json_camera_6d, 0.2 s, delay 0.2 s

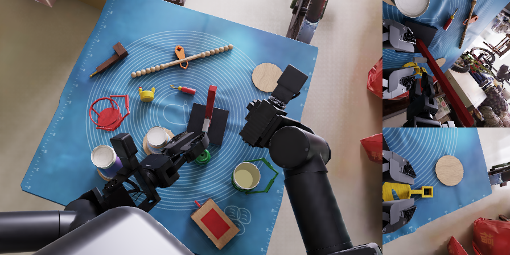R 208 -38 929, 27 -12 95, 81 57 -16, 29. L 12 22 859, 63 -55 55, 67 3 -74, 31. Camera 941, 0 -28 -96
{"right": {"position": [0.208, -0.038, 0.929], "rotation": [0.523, -0.814, -0.254, 0.809, 0.568, -0.155], "gripper": 0.029}, "left": {"position": [0.012, 0.022, 0.859], "rotation": [-0.394, -0.833, -0.388, 0.672, 0.027, -0.740], "gripper": 0.031}}

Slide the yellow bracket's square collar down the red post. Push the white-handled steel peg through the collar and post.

{"right": {"position": [0.215, -0.039, 0.957], "rotation": [0.528, -0.810, -0.254, 0.803, 0.574, -0.163], "gripper": 0.028}, "left": {"position": [0.030, 0.006, 0.874], "rotation": [-0.394, -0.834, -0.387, 0.669, 0.029, -0.742], "gripper": 0.030}}
